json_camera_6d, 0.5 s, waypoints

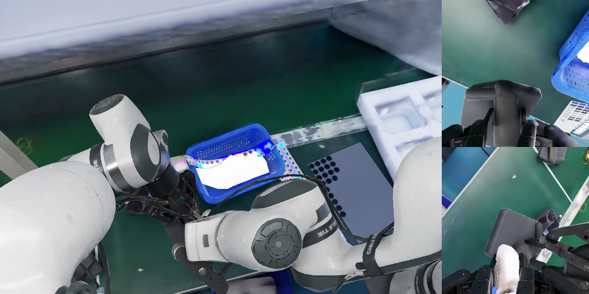R -41 185 845, -34 15 93, -72 -68 -16, 28. L -84 160 913, 35 68 65, 66 -67 34, 37. Camera 1045, 0 -46 -89
{"right": {"position": [-0.041, 0.185, 0.845], "rotation": [-0.602, 0.721, -0.343, -0.721, -0.676, -0.156], "gripper": 0.028}, "left": {"position": [-0.084, 0.160, 0.913], "rotation": [-0.668, -0.310, 0.677, 0.659, -0.669, 0.344], "gripper": 0.037}}

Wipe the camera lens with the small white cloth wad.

{"right": {"position": [0.029, 0.172, 0.841], "rotation": [-0.599, 0.721, -0.348, -0.721, -0.675, -0.156], "gripper": 0.000}, "left": {"position": [-0.104, 0.147, 0.954], "rotation": [-0.618, -0.385, 0.685, 0.719, -0.629, 0.295], "gripper": 0.000}}
